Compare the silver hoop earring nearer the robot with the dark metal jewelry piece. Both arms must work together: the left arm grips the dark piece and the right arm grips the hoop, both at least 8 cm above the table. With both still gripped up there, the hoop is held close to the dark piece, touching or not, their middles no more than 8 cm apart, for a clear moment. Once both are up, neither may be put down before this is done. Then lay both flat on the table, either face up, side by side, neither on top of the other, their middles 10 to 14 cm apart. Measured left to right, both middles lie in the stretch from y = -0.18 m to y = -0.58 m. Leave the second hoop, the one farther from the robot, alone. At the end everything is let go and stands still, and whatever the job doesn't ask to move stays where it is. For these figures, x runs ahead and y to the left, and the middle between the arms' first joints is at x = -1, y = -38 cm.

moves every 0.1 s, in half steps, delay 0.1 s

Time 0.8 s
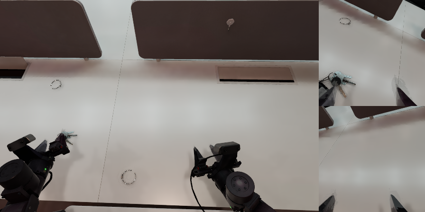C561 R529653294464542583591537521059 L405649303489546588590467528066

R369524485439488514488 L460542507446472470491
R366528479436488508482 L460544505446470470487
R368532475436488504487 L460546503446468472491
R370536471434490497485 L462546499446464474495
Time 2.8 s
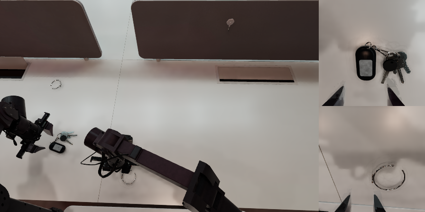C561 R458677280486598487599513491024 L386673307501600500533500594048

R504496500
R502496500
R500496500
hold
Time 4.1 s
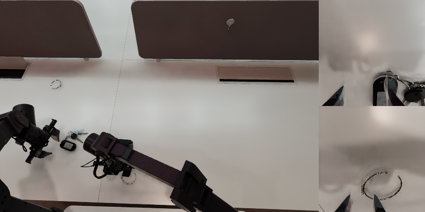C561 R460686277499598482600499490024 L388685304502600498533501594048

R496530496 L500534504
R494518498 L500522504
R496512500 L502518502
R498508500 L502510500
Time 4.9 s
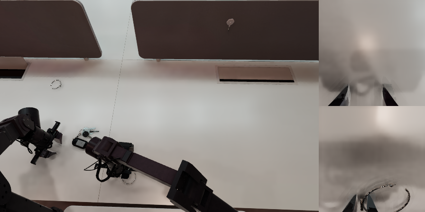C561 R459691276498598482599500490008 L387691305501600499533500594031

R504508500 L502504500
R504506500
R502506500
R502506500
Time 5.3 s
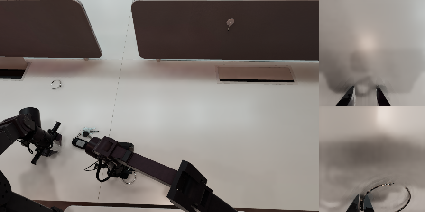C561 R459691276498598482599500490005 L388691305501600499533501594024

R502506500
R502506500
R502506500
R502506500
R502504500
R502504500
R502504500
R502506500
R502504500 L506490502
R502504500 L512478503
R502504500 L526452504500500504507
R502506500 L536430506501498508507
R502504500 L557418508503498512515
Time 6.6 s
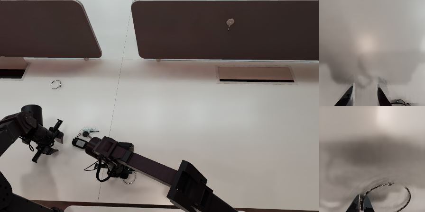C561 R459691276498598482599500490005 L391686306499600499535501594028

R502504500 L571418507501498514511
R502504500 L577444505503496516511
R502504500 L572470503505494516506
R502504500 L554498500505494514500
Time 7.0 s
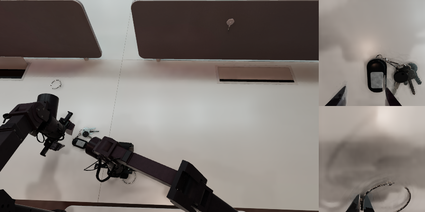C561 R459691276498598482599500490005 L406674309491600501537502593044

R502506500 L536510500507494512500
R502506500 L516512501507494508500
R502504500 L506506504506496506500
R502504500 L500500504506496504500
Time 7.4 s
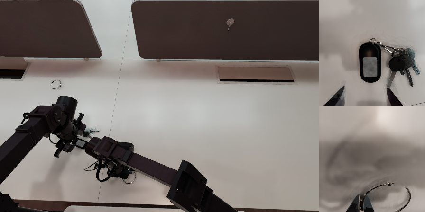C561 R459691276498598482599500490005 L413676308486599503536503593045

R502506500 L498496502
R502504500 L496494502
R502504500 L496494502
R502504500 L494494500
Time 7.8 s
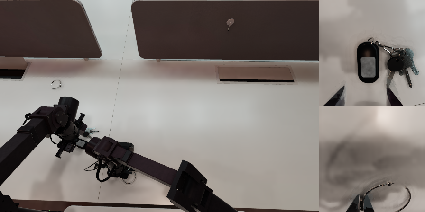C561 R459691276498598482599500490005 L413677309485599504535501594045

R502504500 L496494500
R502504500 L496496500
R502504500
R502504500
R502504500
R502504500 L500514502
R502504500 L500528504
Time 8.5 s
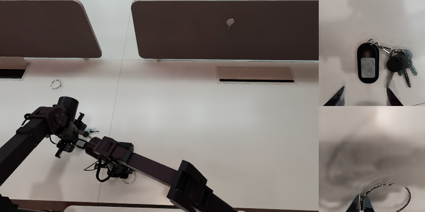C561 R459691276498598482599500490005 L413676309484599505535501594045

R502506500 L496542504
R502504500 L492550505
R502504500 L492548507
R502504500 L495544508
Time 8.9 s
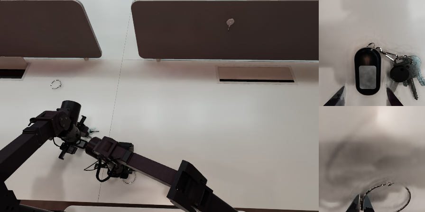C561 R459691276498598482599500490005 L412684309484599505534501594045

R502506500 L496534506
R502506500 L496526504
R502504500 L498518502
R502504500 L498512502
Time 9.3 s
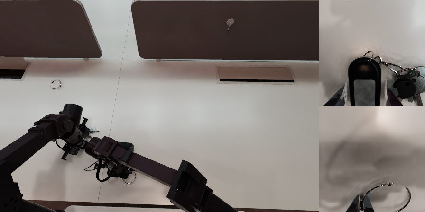C561 R459691276498598482599500490005 L411690310484599505534500594045

R502504500 L500506502
R502504500 L500504500
R502506500 L500504500498502500478
R502504500 L500504500498502500478
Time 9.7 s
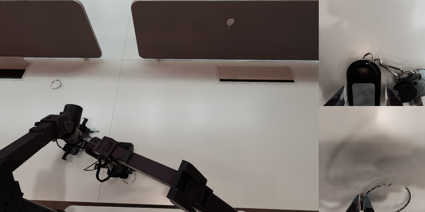C561 R459691276498598482599500490005 L411690310484599505534500594041

R502504500 L500504500498502500487
R502504500 L500504498498500500489
R502504500 L500502498498500500489
R502504500 L500502498498500500489
R502504500
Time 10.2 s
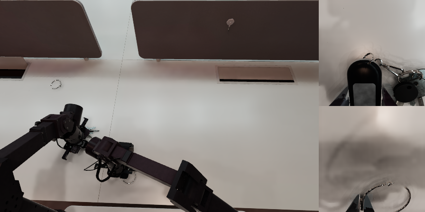C561 R459691276498598482599500490005 L411691310484599505535500594035

R502506500 L500502496
R502504500
R502504500
R502504500
R502504500
R502504500
R502504500
R508486499 L502488498
R512468497 L502476498
R530430496 L506450502
R536394496 L511426507504502498490
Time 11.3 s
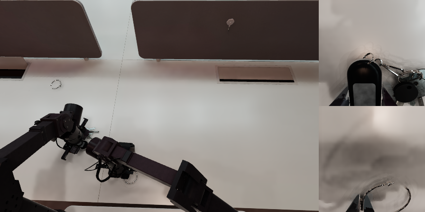C561 R461689276501598482599497490005 L411689309484599503535503594035

R555368508 L527410510506510496490
R573366517498504504496 L542406505506516494490
R591380536492532507496 L564416504505522492490
R595398546487556509496 L576426501505526490490
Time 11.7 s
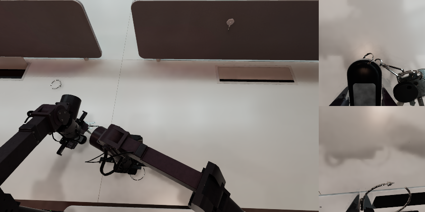C561 R472668278499598482599498486005 L417674311486599506541500591035

R580424555483574513496 L590444502505528488490
R566442556483580515496 L596454501505530488490
R546458559485582519496 L600466499503530488490
R533464566488584523496 L602474497503530488490
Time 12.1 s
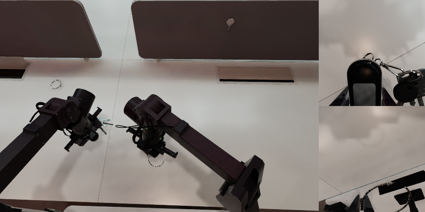C561 R489656290486596477582499443005 L433665311493599510558496582035

R513474579492584525496 L604484495503528488490
R500478586494584526496 L606488495503526488490
R476484588498574524496 L594492494503520488490
R458484589500566524496 L584492494503516488490
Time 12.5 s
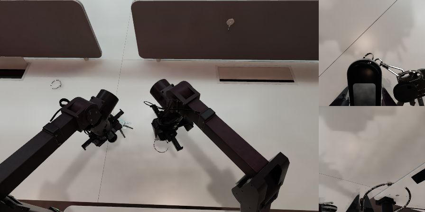C561 R493655305466593485542501409005 L452664310500600510572493569035

R449488572501544518496 L564490498503510492490
R452492555501528514496 L554490500503506492490
R464488535501512510496 L536490502504500494490
R473486522501504508496 L526490502504498494490
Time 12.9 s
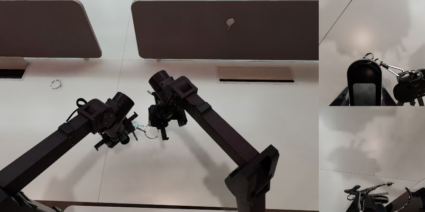C561 R486656317457590496517503401005 L462664308503600509576491564035

R485484509500500506496 L516488503504498496490
R490486501 L510488505504500496490
R494484496 L508488505504500496490
R492484499502500506496 L506490504
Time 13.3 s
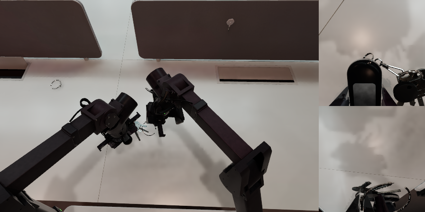C561 R485656319457590496515503401005 L464664308504599509576491564035

R492484499502500506496 L506490504
R492484499502498506496 L506490504
R494484500502498506496 L506490504
R496486500 L504492504
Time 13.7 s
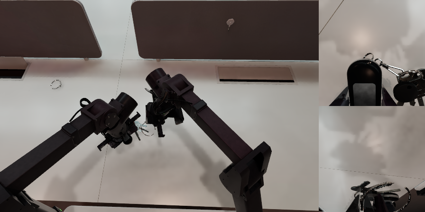C561 R484655319456590496515503401005 L464664308504599510576490564035

R498492500 L504494502
R500496500
hold
hold
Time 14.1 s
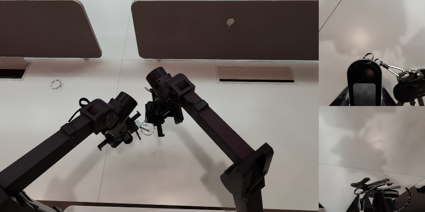C561 R484654319455589496516504401005 L465663309505599511576489564035

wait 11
R514510501500500496496 L488508499
R528520500499500490496 L478516500500500502490
R534552500500502476496 L466538500501500510490
R536578500499502462496 L456556503501500518490
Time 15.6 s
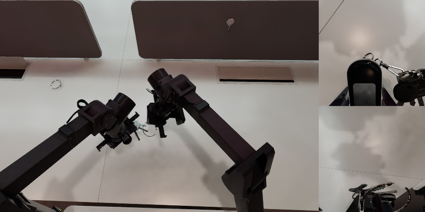C561 R486657319457590496516503401005 L463665308505599511576489564035

R528600502499500460496 L460574505502500524490
R522616498497500460496 L470584506502502526490
R514608501498500472496 L482580503501502520490
R508592501501500484496 L488570503501502514490
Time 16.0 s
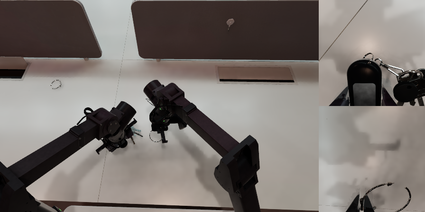C561 R491674318478597494517498401005 L457678308493599511577498564035

R504572504501502492496 L492556505503500508490
R502560504 L492548503
R500546504 L494534500
R502536502 L494526500
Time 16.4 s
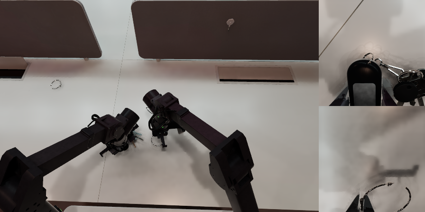C561 R492686318482598495517498401005 L457687309490599512577500564035

R502526500 L492520501
R504520500 L492516499
R504516500 L490512499
R504512500 L490508499
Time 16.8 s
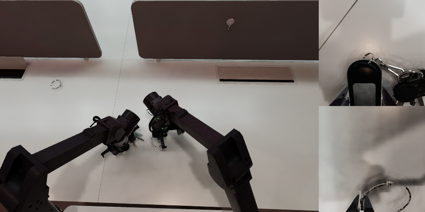C561 R491689319482598495517499401005 L457690309491599512577499564035

R504510498 L490508497
R504510498 L490508497
R504510500 L490506497
R504508500 L494504498
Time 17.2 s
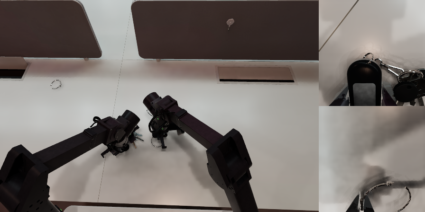C561 R491690319483598495517498401005 L456690309490599512577500564035

L496502498
L496502498
hold
hold
R500500500500500500520 L498500498498500500514
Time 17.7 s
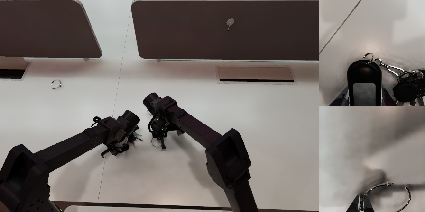C561 R492691319483598495516498401005 L456690309489599512577501564035

R500500500500500500520 L498500498498500500512
R500500500500500500514 L500500500500500500508
hold
hold
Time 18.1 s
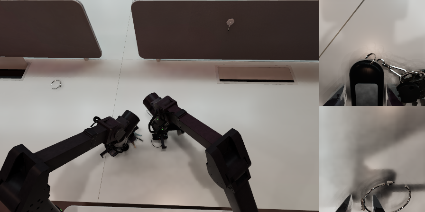C561 R492691319483598496516499401023 L456690309488599512577501564046

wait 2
R500488500 L502490500
R502476500 L502478498
R506448498 L504448496
R512422497 L506424494
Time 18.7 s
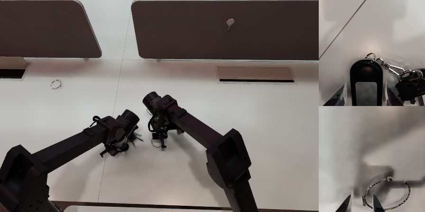C561 R492689319483599495516498401023 L456688309488599512577501564046

R532398494 L487406485
R553394486 L468398476
R571424481 L448424474
R575452477 L436454472
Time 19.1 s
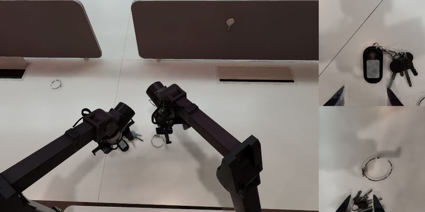C561 R498672318483599497515499401023 L453671307489599513577500564046

R557480480 L448482477
R535488486 L467492484
R516494493 L487496491
R504494498 L498496494
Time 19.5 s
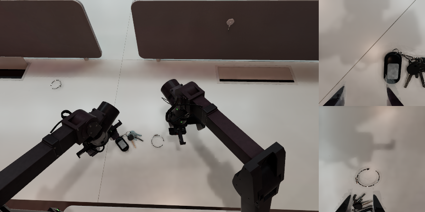C561 R508668316484599495515498401023 L444667304488598512576501565046

R500494498 L502498496
R500494498
R500494498
R498494498
R500496500
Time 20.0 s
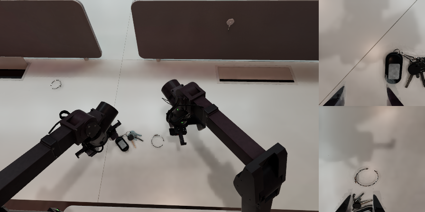C561 R508667315484599496516498401023 L443667303488599512576501565046

hold
hold
hold
hold
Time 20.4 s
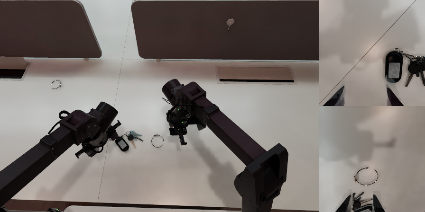C561 R508667315483598496516498401023 L444667303489599512576501564046

hold
hold
hold
hold
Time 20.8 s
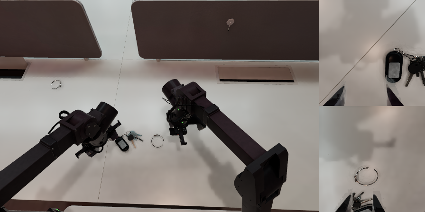C561 R508667315483598496516498401023 L444667303489599512577501564046

hold
hold
hold
hold
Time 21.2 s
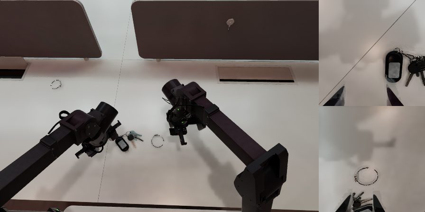C561 R508667315483598496516498401023 L444667303489599512577501564046

hold
hold
hold
hold
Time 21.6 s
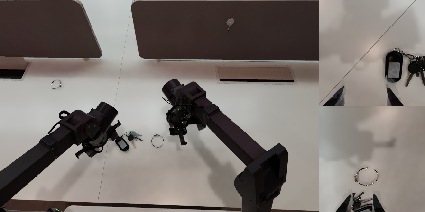C561 R508667315483598496516498401023 L444667303489599512577501564046

done
